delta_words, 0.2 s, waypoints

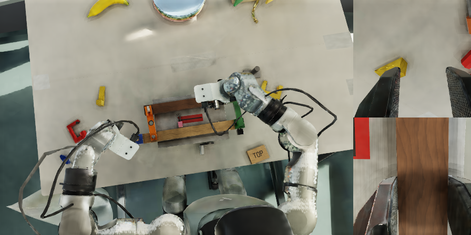R 99 751 173, -42 91 -6, -15 -1 99, 30. L -191 692 70, -15 96 21, -60 8 -80, 30. Camera 833, 0 99 16, 100 0 0

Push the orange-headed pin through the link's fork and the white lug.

R right 0 tipaway 0 close 30 L left 24 down 28 near 11 tipnear 4 ccw 10 tipright 5 open 2
